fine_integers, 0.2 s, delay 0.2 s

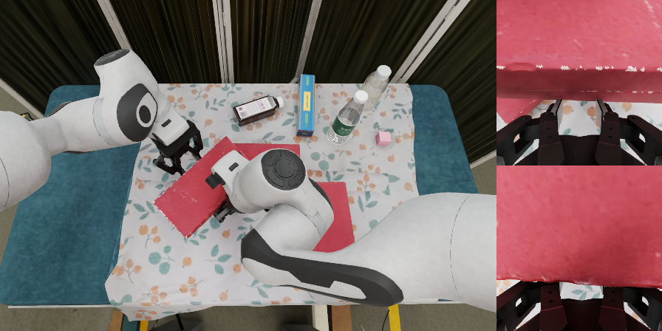R 412 39 120, 6 30 -95, 74 -65 -16, 40. L 512 146 125, -27 -32 -91, -75 66 -1, 41. Camera 222 -9 852, 38 0 -93, 4 -100 1
41166,3860,12045,-26301,-11542,-2646,4011,51156,14584,12471,11207,-25000,2529,4068

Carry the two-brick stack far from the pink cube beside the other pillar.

38951,745,14089,-22467,-15733,-2383,4020,42086,10660,12649,16437,-22270,3001,4082
